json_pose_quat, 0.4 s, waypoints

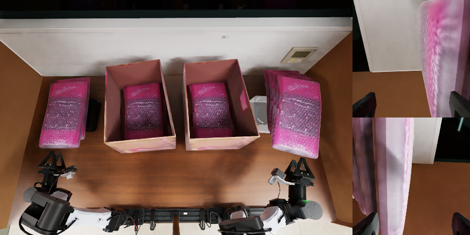R 219 -491 251, 97 -23 0, 1 5 100, 62. L 274 548 140, 100 -3 0, 0 5 -100, 62. Camera 127 -2 1064, 33 0 -94, -1 -100 0
{"right": {"position": [0.219, -0.491, 0.251], "rotation": [0.566, 0.542, 0.452, 0.425], "gripper": 0.062}, "left": {"position": [0.274, 0.548, 0.140], "rotation": [0.503, -0.482, 0.520, -0.495], "gripper": 0.062}}

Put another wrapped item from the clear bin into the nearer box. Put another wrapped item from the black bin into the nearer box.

{"right": {"position": [0.215, -0.495, 0.222], "rotation": [0.550, 0.559, 0.438, 0.439]}, "left": {"position": [0.273, 0.556, 0.098], "rotation": [0.478, -0.488, 0.515, -0.519]}}
